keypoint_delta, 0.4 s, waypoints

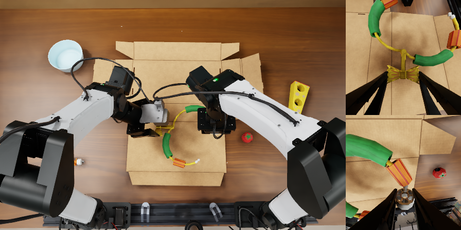R 129 708 177, 12 99 -13, 99 -12 -4, 31. L -51 724 196, 60 79 -9, -7 -7 -100, 61. Camera 788, 0 95 30, 100 0 0

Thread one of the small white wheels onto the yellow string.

R499500505510501512496501513 L500500500501501511499499489
